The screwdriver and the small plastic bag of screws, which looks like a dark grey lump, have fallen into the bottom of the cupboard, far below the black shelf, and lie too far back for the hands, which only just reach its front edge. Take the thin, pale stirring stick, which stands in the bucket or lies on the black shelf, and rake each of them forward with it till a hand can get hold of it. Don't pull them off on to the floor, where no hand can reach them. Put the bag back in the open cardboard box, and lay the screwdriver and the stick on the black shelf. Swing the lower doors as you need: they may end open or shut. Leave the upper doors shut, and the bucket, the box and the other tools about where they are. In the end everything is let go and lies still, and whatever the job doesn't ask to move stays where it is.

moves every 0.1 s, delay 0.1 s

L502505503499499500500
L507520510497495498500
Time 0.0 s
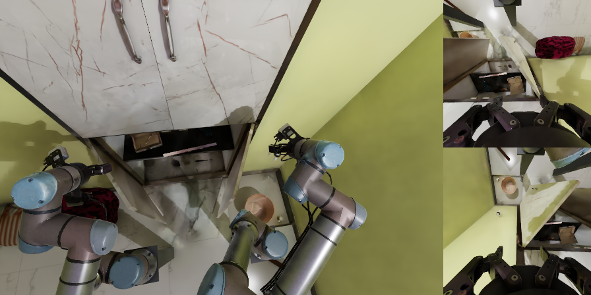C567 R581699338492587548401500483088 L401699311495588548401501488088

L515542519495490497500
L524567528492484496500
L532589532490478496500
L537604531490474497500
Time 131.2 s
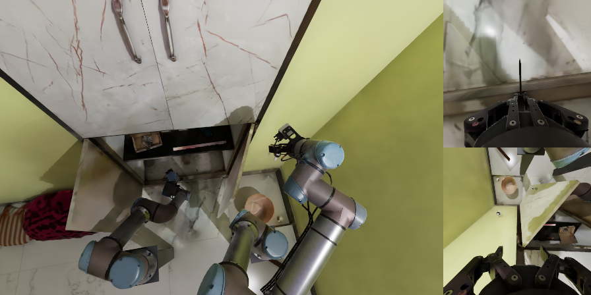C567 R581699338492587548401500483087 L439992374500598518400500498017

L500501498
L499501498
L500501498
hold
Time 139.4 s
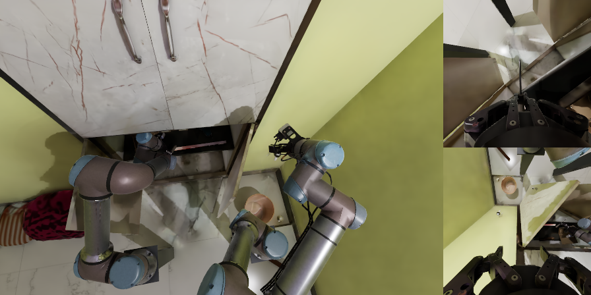C567 R581699338492587548401500483087 L445837381530595508417522551017

L497506596506491521490
L499503575505493517490
L500502549503495511490
L500502528502497507490
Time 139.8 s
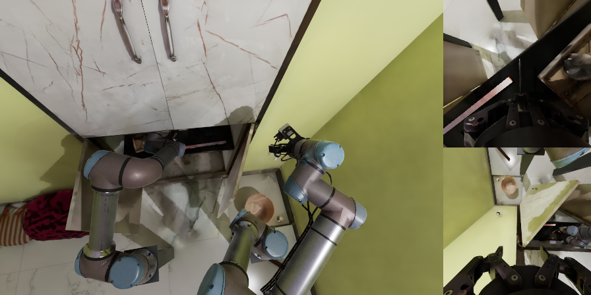C567 R581699338492587548401500483087 L444838407511598515411503545017

L500502514501499503490
L500503506
L500503502
L501503500
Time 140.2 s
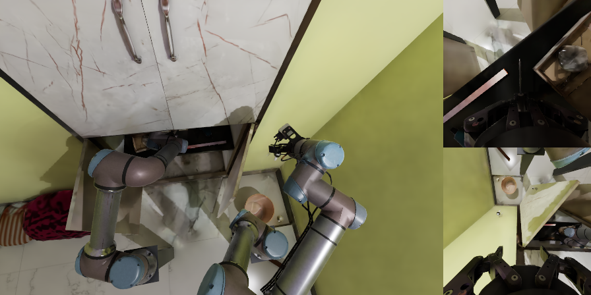C567 R581699338492587548401500483087 L444838410508598516410500544017

L500503499
L501502499
hold
hold
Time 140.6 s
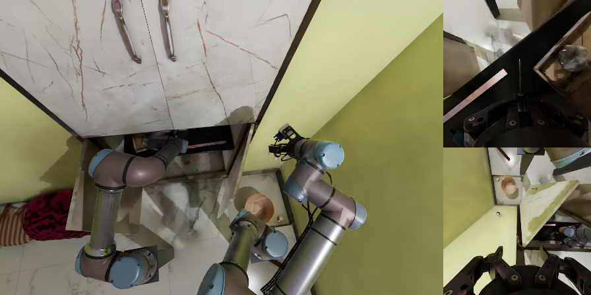C567 R581699338492587548401500483087 L444839410508598516410500544017

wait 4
L499504500
L499508500
L499512500
L499516500
L500517501
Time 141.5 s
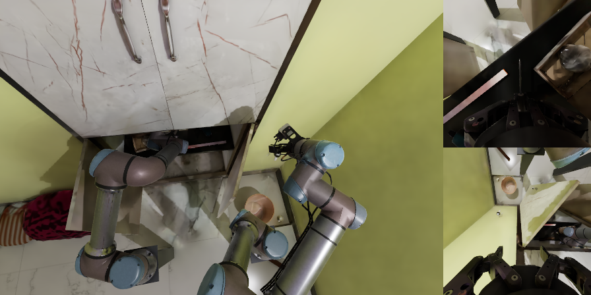C567 R581699338492587548401500483087 L445841410508598516410500544017

L500518501
L500518501
L500518501
L500513501
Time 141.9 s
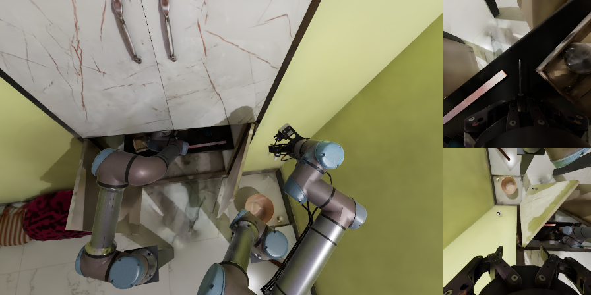C567 R581699338492587548401500483087 L445845410508598516410500544017

L500509501
L500505501
L500502501500500500516
L500501501500500500516
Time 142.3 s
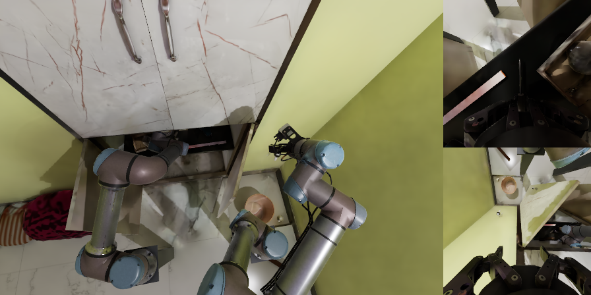C567 R581699338492587548401500483087 L445847410508598516410500544017

L500499501500500500516
L500499501500500500516
L499499500500500500515
hold
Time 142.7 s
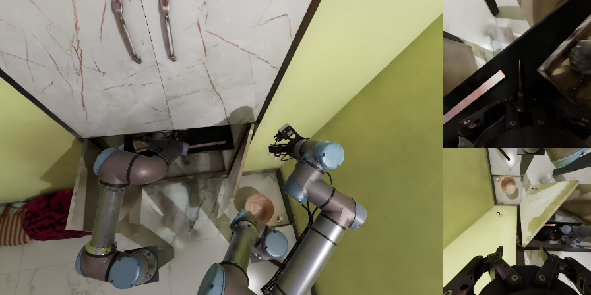C567 R581699338492587548401500483087 L445848410508598516410500544032

hold
hold
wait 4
L501494501500500500519
L501490501500500500519
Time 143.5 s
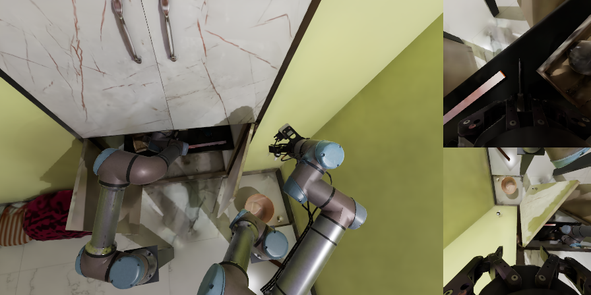C567 R581699338492587548401500483087 L444848410508598516410500544033

L501486501500500500540
L501484500500500500540
L501483500500500500540
L501482500500500500536
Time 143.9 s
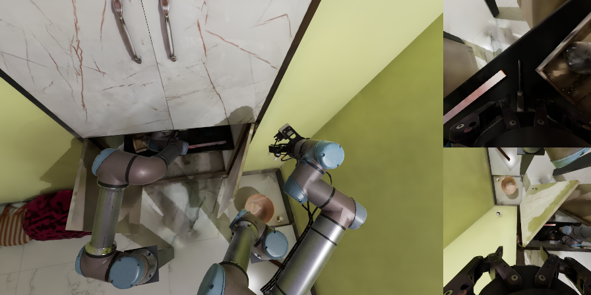C567 R581699338492587548401500483087 L444844410508598516410500544059

L501482500500500500529
L501482500500500500515
L501487500500500500512
L501491500
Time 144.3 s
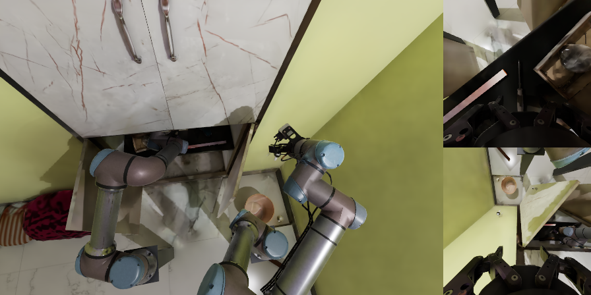C567 R581699338492587548401500483087 L444840410508598516410500544088

L501495500
L501498500
hold
hold
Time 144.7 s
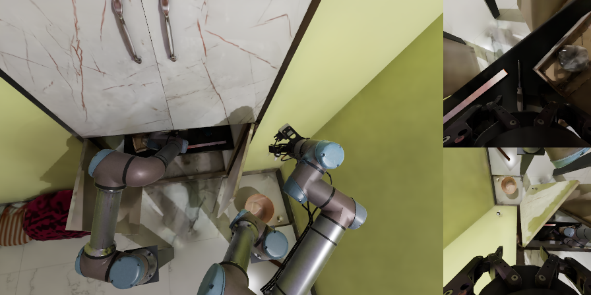C567 R581699338492587548401500483087 L444838410508598516410500544088

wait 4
L501501495
L507501481
L514502458
L521500433
L524499409
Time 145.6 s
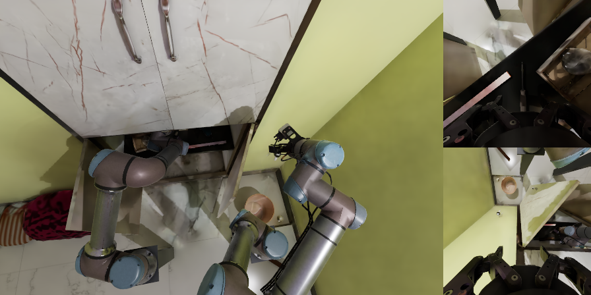C567 R581699338492587548401500483087 L446839406508598515410500544088

L523497390
L519494379
L513492378
L507491390
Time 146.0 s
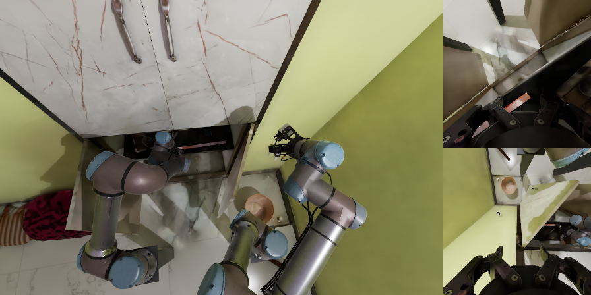C567 R581699338492587548401500483087 L452839377508598515410500544088

L503491413
L500493442
L499495466
L499497483
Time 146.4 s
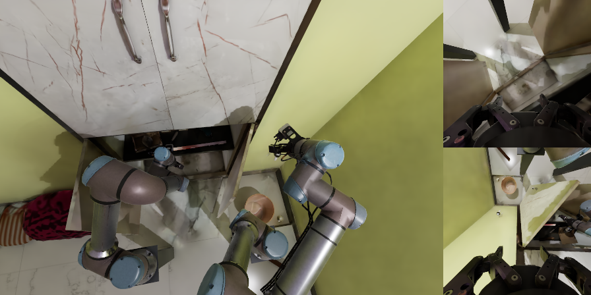C567 R581699338492587548401500483087 L453837359508598516410500544088

L499498492
L499499497
hold
hold
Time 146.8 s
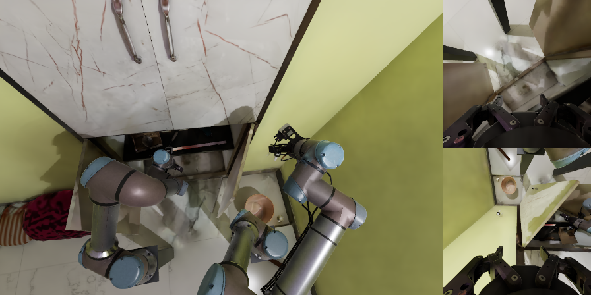C567 R581699338492587548401500483087 L453837356508598516410500544088

hold
hold
hold
hold
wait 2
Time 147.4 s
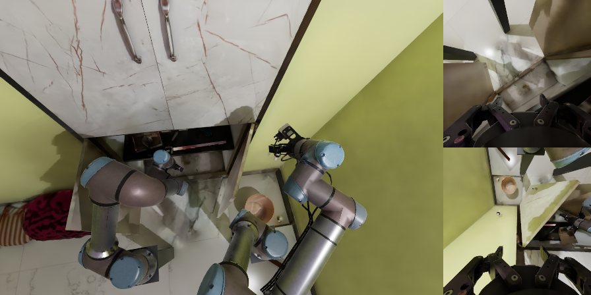C567 R581699338492587548401500483087 L453836356508598516410500544088

hold
hold
hold
hold
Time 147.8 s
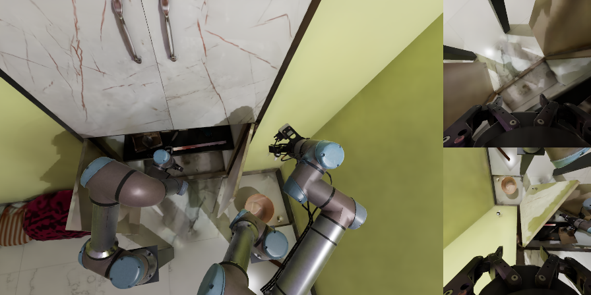C567 R581699338492587548401500483087 L453836356508598516410500544088

hold
hold
hold
hold
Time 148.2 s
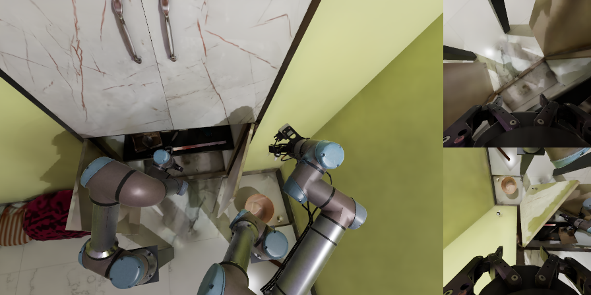C567 R581699338492587548401500483087 L453836356508598516410500544088

done
